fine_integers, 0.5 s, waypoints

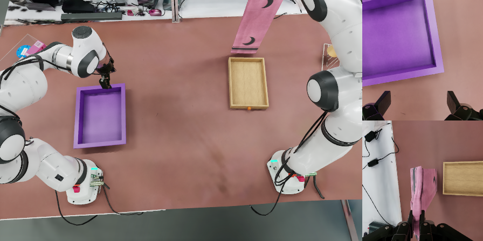R 655 -402 550, 24 -2 -97, -97 6 -24, 12. L 428 343 232, 0 0 -100, 99 -14 0, 85. Camera -152 11 1258, 32 0 -95, -5 -100 -1
65468,-40217,54977,-20243,21635,-2719,1197,42768,34302,23223,23710,20595,-31,8480

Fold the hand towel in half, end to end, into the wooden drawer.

65469,-40222,54977,-20258,21629,-2747,0,42780,34285,23224,23707,20595,-34,8470
